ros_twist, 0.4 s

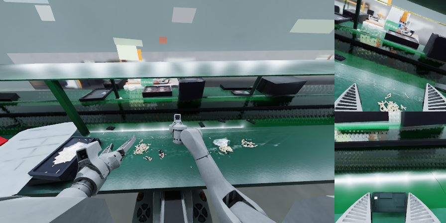R 488 -38 50, 81 -1 -58, -2 -100 0, 64. L 217 259 182, 94 0 -35, 11 -94 31, 119. Base. Camera -116 24 588, 84 1 -55, 0 -100 -1

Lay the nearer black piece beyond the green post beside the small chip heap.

right_twist: {linear: {x: -0.251, y: 0.189, z: 0.007}, angular: {x: -0.01, y: 0.00, z: 0.73}}
right_gripper: {position: 0.044}
left_twist: {linear: {x: 0.000, y: 0.000, z: 0.000}, angular: {x: 0.00, y: 0.00, z: 0.00}}
left_gripper: {position: 0.119}
cmd_vel: {linear: {x: 0.000, y: 0.000}, angular: {z: 0.000}}
